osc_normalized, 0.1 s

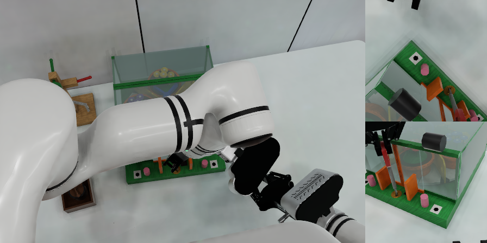R 270 -158 58, 66 34 -67, 45 -89 0, 26. L 336 2 131, 23 20 -95, -67 75 0, 7. Camera 103 35 782, 42 -8 -90, -19 -98 0

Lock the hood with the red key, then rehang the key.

[0.000, 0.000, 0.000, 0.000, 0.000, 0.000, 0.19, 0.003, 0.002, -0.009, 0.001, 0.002, -0.004, 1.00]
